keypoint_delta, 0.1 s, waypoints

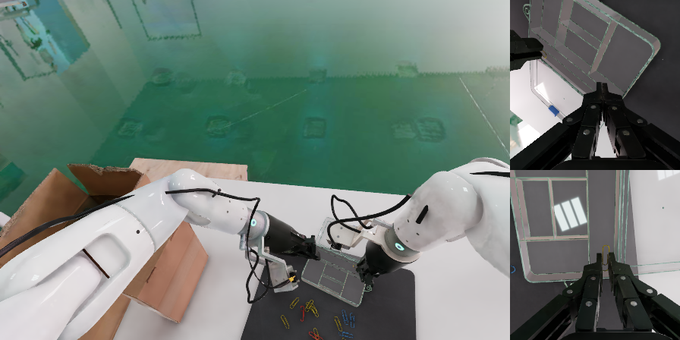R 184 678 232, -6 99 16, 49 -11 87, 7. L 79 677 270, 58 82 4, -82 57 7, 0. Camera 713, -9 76 65, 99 12 0

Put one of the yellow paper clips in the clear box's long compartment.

R498511500495501490507498511 L501499500498502500498502500
